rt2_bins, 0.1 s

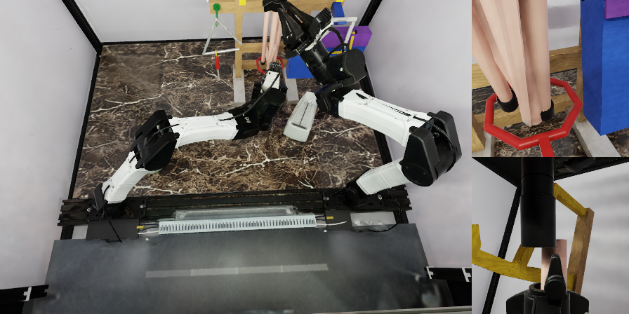R 339 -135 464, 56 60 57, 62 -76 19, 17. L 365 -140 188, 94 -27 -18, -28 -96 -4, 51. Camera -189 -3 878, 38 -1 -92, -4 -100 -1

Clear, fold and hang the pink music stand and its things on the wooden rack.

0 128 128 128 128 128 128 255 128 128 128 128 128 128 228
